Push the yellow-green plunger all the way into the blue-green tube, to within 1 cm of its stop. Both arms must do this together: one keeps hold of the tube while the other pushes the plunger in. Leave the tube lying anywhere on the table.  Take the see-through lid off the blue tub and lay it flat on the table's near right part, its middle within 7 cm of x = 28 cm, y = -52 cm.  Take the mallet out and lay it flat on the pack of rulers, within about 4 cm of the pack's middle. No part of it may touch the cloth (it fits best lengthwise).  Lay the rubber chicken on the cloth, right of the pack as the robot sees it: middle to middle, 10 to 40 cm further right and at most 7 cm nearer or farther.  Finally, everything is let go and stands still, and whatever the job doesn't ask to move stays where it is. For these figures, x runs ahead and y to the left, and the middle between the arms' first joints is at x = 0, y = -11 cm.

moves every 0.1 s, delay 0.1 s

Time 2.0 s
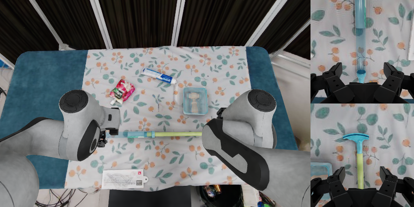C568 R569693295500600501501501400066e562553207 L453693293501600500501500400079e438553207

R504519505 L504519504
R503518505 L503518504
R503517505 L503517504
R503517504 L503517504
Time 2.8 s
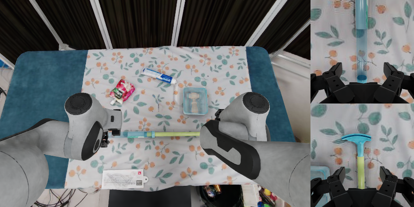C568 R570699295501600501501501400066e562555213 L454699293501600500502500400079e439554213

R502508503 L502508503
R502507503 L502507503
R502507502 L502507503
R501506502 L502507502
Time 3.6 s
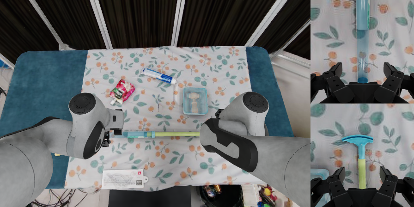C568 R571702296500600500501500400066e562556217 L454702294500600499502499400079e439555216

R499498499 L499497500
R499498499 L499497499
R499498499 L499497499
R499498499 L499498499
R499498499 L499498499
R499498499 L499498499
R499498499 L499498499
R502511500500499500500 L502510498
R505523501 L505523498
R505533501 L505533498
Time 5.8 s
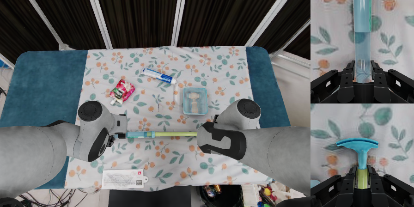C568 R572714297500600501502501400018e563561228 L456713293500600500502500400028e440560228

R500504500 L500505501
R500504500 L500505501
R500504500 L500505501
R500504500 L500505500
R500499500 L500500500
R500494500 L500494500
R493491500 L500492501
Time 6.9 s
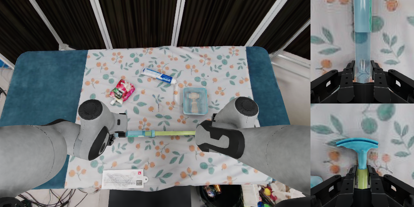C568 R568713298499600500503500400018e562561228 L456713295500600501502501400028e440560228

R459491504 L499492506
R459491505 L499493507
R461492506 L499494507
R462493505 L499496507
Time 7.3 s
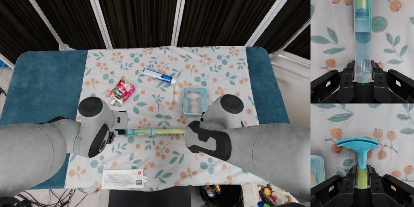C568 R555712300498600500503500400018e558561228 L456712297500600501502501400028e440560228

R463494504 L499496506
R463495502 L499497504
R463495500 L499496502
R463495498 L499496500
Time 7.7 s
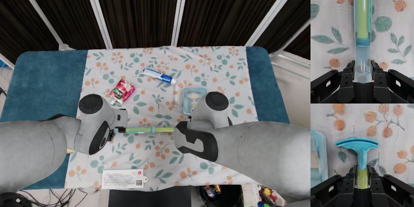C568 R544712302498600500503500400018e555562229 L456712299500600501503501400028e440561229

R463494497 L499495499
R463494497 L499495499
R464494497 L499495499
R464494498 L499495499
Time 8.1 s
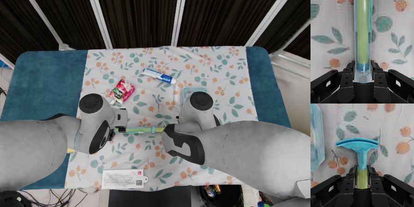C568 R532713301498600500502500400018e551563230 L456712299499600500503500400028e440561230

R466494498 L499495499
R476494498 L500496499
R480494499 L501496498
R484494499 L502496498
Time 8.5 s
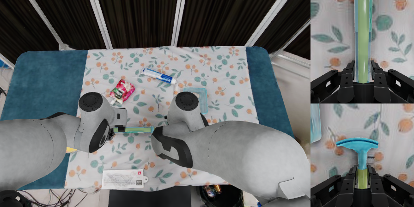C568 R523713301498600500502500400018e548563230 L455712299499600499502499400028e440561230

R486494499 L502496498
R486493498 L501496498
R488493498 L500496498
R489494498 L499497498
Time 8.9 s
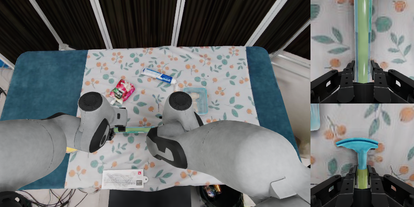C568 R518713301498600499502499400018e546564230 L456711299500600499502499400028e440561229

R493494498 L499498498
R494494498 L499499498
R493495498 L500500498
R492495498 L500501498
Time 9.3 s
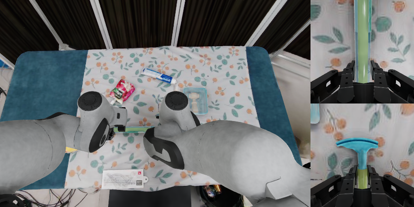C568 R516712301498600499503499400018e546564231 L456711299500600499502499400028e439560229

R493495498
R495494498
R496494499
R497493499
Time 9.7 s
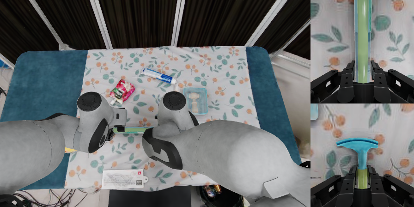C568 R515713301498600499503499400018e545564231 L455711299500600499503499400028e439560228

R497493499 L502500501
R497493499 L502500501
R497493499 L502500501
R497493499 L502500501
R497494499 L502500501
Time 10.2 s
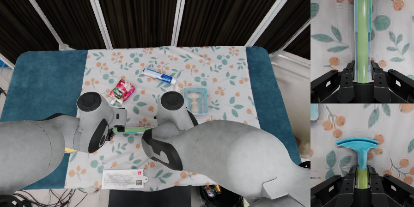C568 R515713301500600499503499400018e545564231 L455711298500600499502499400028e439560228

R497494499 L502500501
R498494499 L503500500
R498494499 L503500500
R498495499 L503501500
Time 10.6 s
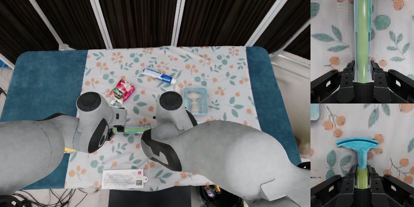C568 R515712301501600499503499400018e544564230 L455711299500600499502499400028e439560228

R498495499 L503501500
R498496499 L503502500
R498496499 L503502500
R498496499 L503502500
R498496499 L503502500
R498497499 L503502500
R498497499 L503502499
R498497499 L503502499
R498497499 L503502499
R498497499 L503502500
R498497499 L503502500
R498503499 L503508500
R498509499 L503515500
R498509499501500501520 L503515500500500500520
R498509499501500501520 L503514500500500500520
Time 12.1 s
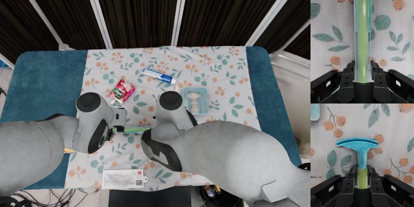C568 R515712300501600499503499400018e544564230 L455711299500600500502500400028e439560228

R498508500501500501520 L503513501500500500520
R500509500501500501510 L501513501499500500514
R505509500 L497513501
R509509501 L494513501
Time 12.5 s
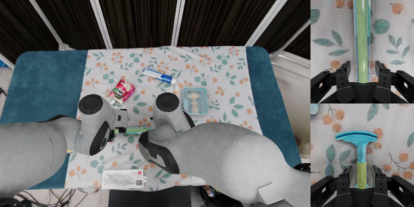C568 R512712300500600500503500400038e543564230 L457711298501600501500501400048e440560228

R510510501 L494512501
R510509500 L494509503
R508507500 L496505505
R505503501 L497501506
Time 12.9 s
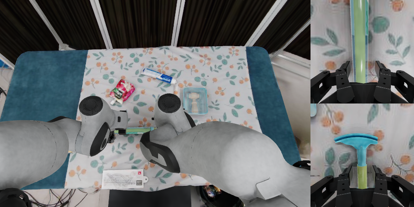C568 R514714300500600500501500400038e544565231 L456714297501600500501500400048e440561231

R501500501 L499498505
R498498500 L500497502
R498486500 L500487499
R498475500 L499477497
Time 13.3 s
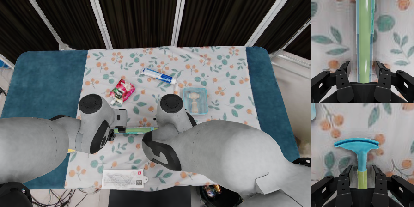C568 R515715300500600500502500400038e544565232 L456714299501600500502500400048e440562231

R501463502502497502500 L495465494499499501500
R505452503503494504500 L491454491499498501500
R513449504506489507500 L483450486499496501505
R520450502508485510500 L477451481500493500505
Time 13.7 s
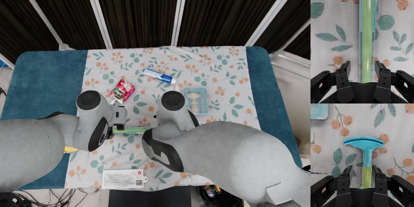C568 R515707304496600504508504400038e547562227 L453707301500600500504500400048e439559226

R528457502510483511500 L470462474500492500511
R533465503512482512500 L464472468499492499507
R535474505512481512500 L461484465499492499513
R535481507512481511500 L460491465499492498507
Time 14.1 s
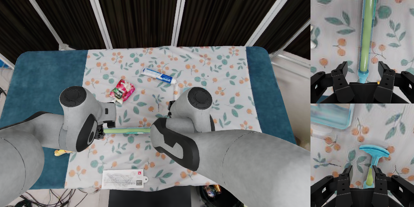C568 R524697308482598513525517405038e553558221 L443699298498600501513501401059e437555217

R533485509512481511500 L461496466499493498513
R523488507509486508500 L474496473499496498506
R521489509509486509500 L475496475500496498506
R519488512510485511500 L474497476501496498506
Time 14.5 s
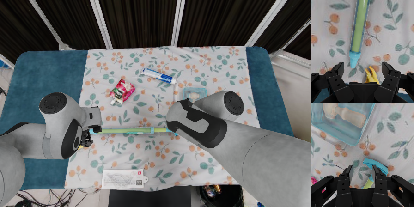C568 R534696310473594518538528412038e556557220 L433700292498600499521499402072e434554213

R520487515511482514500 L469497475502495498507
R525487519512481515500 L464498473502494498513
R527488522512480515500 L462498472502494498507
R528491524512480515500 L465497472502496498507
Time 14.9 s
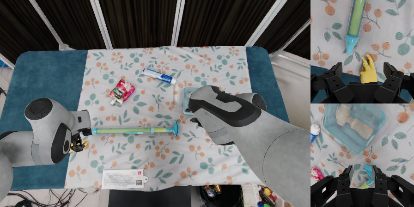C568 R544693314457588522551544426038e562558221 L422702287499600498529498404085e432554212

R527494526512481515500 L469497474
R527496527512481516500 L482495480
R527498528512481516500 L494494485502502499500
R527498529512480516500 L502493489502502499500
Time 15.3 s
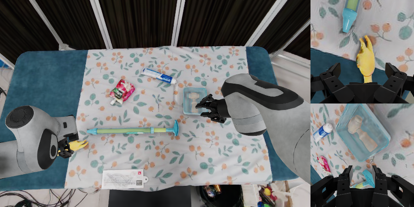C568 R555691318442578522558559443038e569560225 L412703283499600498533498405085e430554211

R528498529512480516500 L506492491502503499500
R530497528512479515495 L506492492502503499500
R531498526512478514495 L506492491502503499500
R532498525512478514500 L505493492502502499500
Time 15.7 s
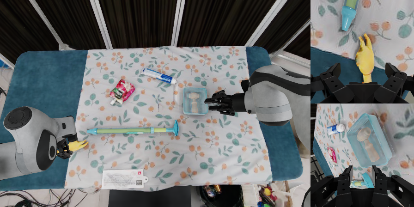C568 R565690325428566519557573463033e579567232 L413702282499600498531499405085e430553209

R532499525512478514500 L505494494
R533503525511477514500 L504496497
R533506524511477513500 L502498500
R523506519508483510500 L501501502
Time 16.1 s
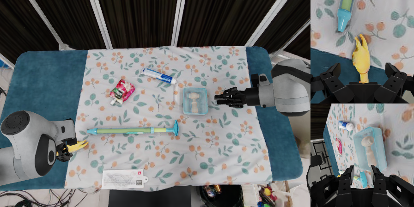C568 R574690329418556512553582481033e588575239 L414701280499600500530500405085e431552206

R518511517506486508500 L501502503
R513513513505487507500 L500503503
R511511511505488506500 L500503503
R509507510504490505500 L500503502
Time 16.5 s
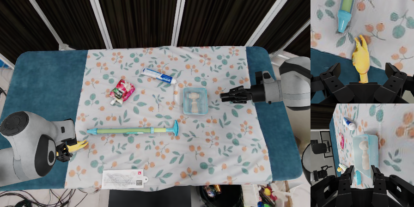C568 R581695334412548505548588495033e597588246 L414700280500600500530500405085e431552205

R507507507502493504500 L499503502
R504506504501494503500 L499503502
R502505502500495502500 L499503502
R500504502500496501500 L499503502
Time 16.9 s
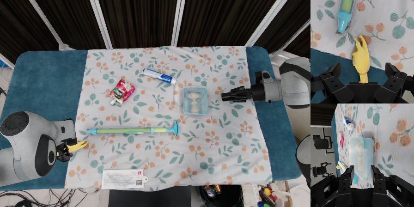C568 R583699335411546503546589499033e599594249 L414700280500600500530500405085e431552205

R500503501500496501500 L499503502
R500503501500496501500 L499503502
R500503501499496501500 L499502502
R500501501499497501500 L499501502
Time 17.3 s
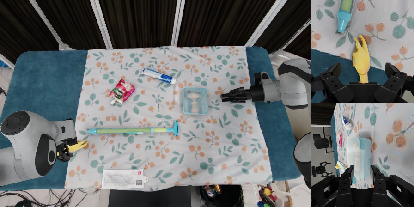C568 R583701336411546503546589499033e600596250 L414701280500600500530500405085e431552206

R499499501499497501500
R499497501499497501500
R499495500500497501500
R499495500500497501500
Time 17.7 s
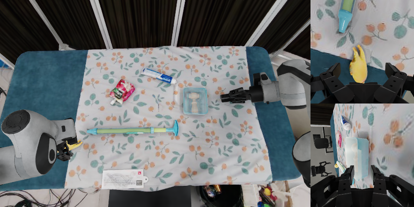C568 R583702336411546502546589499033e600597250 L414701281500600500530500405085e431553207

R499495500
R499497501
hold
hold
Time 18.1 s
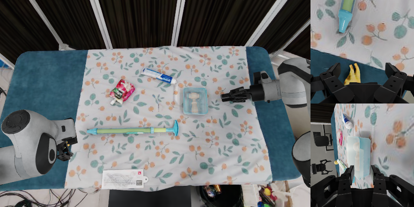C568 R583701336411545500545589501033e600598250 L414701281500600500530500405085e431553207

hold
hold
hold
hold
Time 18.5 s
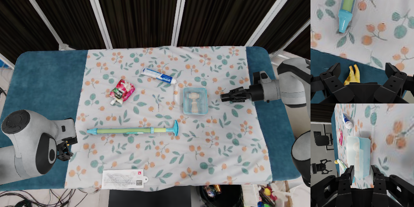C568 R583701336411545500545589501033e601598251 L414701281500600500530500405085e431553207

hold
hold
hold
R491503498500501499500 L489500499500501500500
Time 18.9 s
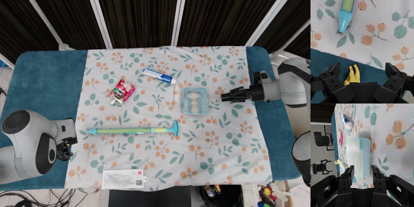C568 R583701336411545500545589500033e601598250 L414701281500600500530500405085e431553207

R482507497500503499500 L477502500500502500500
R474511497500504499500 L465503500500504500500
R469514497500505499500 L457505501500505500500
R469512497500505499500 L454508502500505500500
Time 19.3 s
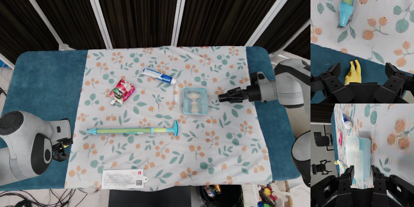C568 R579703336411545500545589499033e600598251 L409701280500600500529500404085e430553207

R472509498501505499500 L453511503499505500500
R477506499501504499500 L460522503499505500500
R482504500502504499500 L466531503498505500500
R488501500502503498500 L478537503498504500500
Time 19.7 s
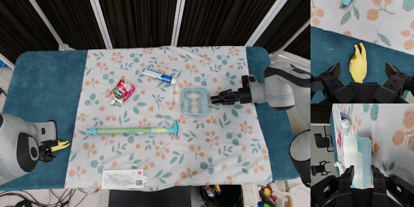C568 R572707336410544501544590497033e599598251 L397702280500600502526501404085e427554210

R493499500502503498500 L486539503498503500500
R496498500502503498500 L492534503498503500500
R497498499502503498500 L496528504
R497498499502503498484 L497519504499502500460
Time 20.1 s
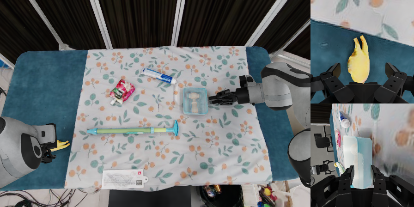C568 R570708336410544501544590497033e598598252 L393712280500600500525500403085e424557221

R497498499502503499484 L497511504499502500460
R497498498502502499486 L497506504500502500460
R498499496 L497504503500502500460
R499500496 L497504503500502500460
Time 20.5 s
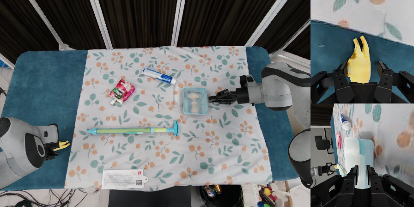C568 R570707336411544504544590497017e598597251 L393714280500600500525500403043e423559224

R499500498 L498504502499502500460
L498504502499502500470
L498504502499501500470
L498503502499501500470
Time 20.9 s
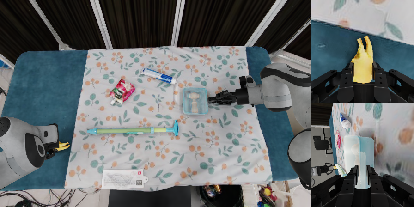C568 R569707335411545504545589498017e597595251 L393714280500600500524500403030e423559224

L498502501
L498501501
L498501501
L498501501
R500496501 L498501501
R500492501 L498501501
R499484501 L498492501
R498477501 L498484501
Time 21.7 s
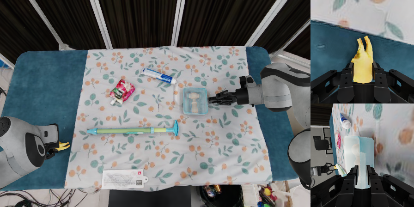C568 R570707335411545504545589498017e596594251 L393715280500600500523500403030e423559224

R496471500 L498474501
R493468499 L499466500
R490469497 L501459497
R488471496 L505454494
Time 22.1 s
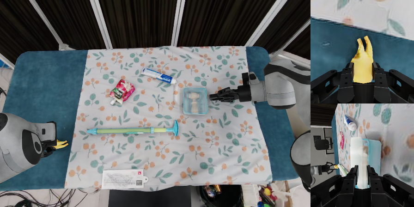C568 R570700337411545505545589500017e595591249 L390711283500600499521499402030e423558222

R488475495497501500483 L508452492
R488479494497501501483 L509454491
R491484494497501501485 L510462490
R493485494 L510473489
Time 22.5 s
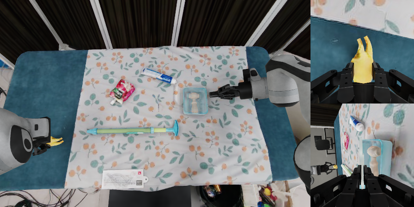C568 R567693337411545505545589500004e594587248 L390701284500600500521500402030e425555214

R495486495 L510483488
R496488495 L509489487
R496487496 L509492486
R496486496 L509492486
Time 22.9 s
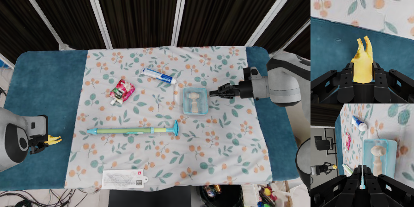C568 R567691337411546506546589500004e593585246 L390698284500600500521500402030e426554211

R496484495497500501496 L509492486
R496483495497500501496 L509491489
R496483495497500501496 L508490493
R496484495497500501496 L505490498
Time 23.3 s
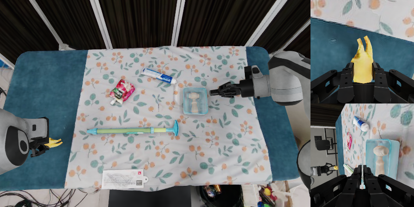C568 R567688337411546506546589500004e592584246 L391698281500600498523498403030e426553208

R496487495497500501496 L502492501
R496491495497500501496 L500496502
R496493495497500501496 L498500502
R496494495497500501496 L498503502
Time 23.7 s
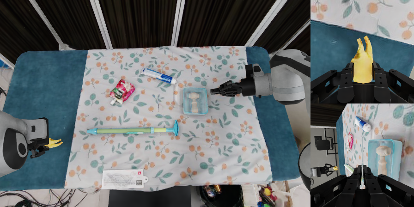C568 R567687337411546506546589500004e592583245 L392695280500600500523500403030e427553205

R496495495497500501496 L498504501
R497494495497500501496 L499504501
R497495495 L499504501
R499496496 L499504501
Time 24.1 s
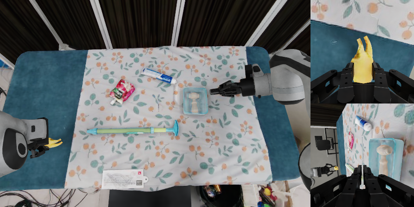C568 R566686336411545505545589498004e592582245 L392695280500600500523500403030e427553205

R501497497 L499504501
R502499498 L499504501
R503500498 L498503502
R502502499 L498502502
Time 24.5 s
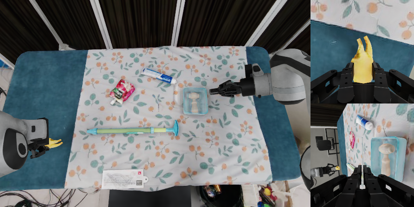C568 R565685336411545505545589497004e592582244 L392696280500600499523499403030e427553205

R501502499 L498501503
R500502499 L498500504
L498499504
L498499503
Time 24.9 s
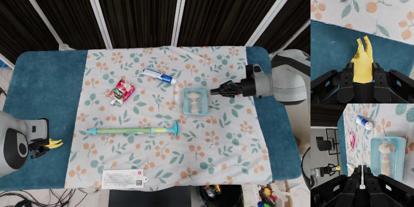C568 R566685336411545505545589497004e592582244 L392697280500600499523499403030e427553206

L499499502
hold
hold
hold
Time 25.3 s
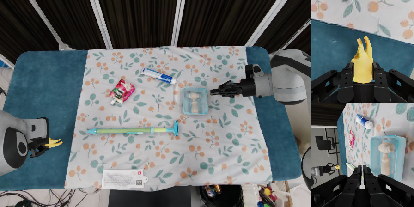C568 R566685335411545504545589498004e592581243 L392696281500600499523499403030e427553206

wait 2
R508501490 L514500497
R516501479 L527500495501501500490
R523500468 L540500492
R527498459 L549499489501502500490
R529496455 L552496486
R528494454501499500496 L553492484
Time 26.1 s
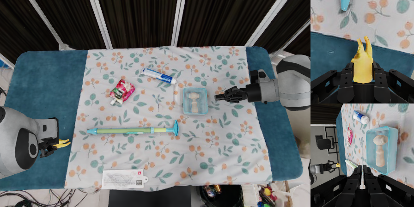C568 R572686328411545504545589496004e594580241 L401698281500600498521498402030e429553206

R526494454 L551490483503501499490
R524494455 L550489482503501499490
R523495456502499499496 L549489482503501499490
R523495456 L550490483503501499490
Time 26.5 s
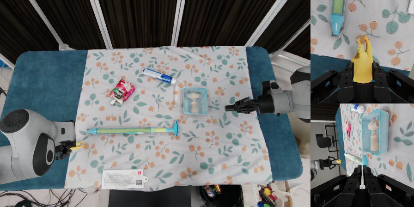C568 R581686316411545503544589496004e596577236 L416699278499600497519497402030e432552202

R524495457 L551490483503500499490
R524494457502499499496 L551491483503500499490
R524494457 L551491483503500498490
R524494457 L550492483503500498490
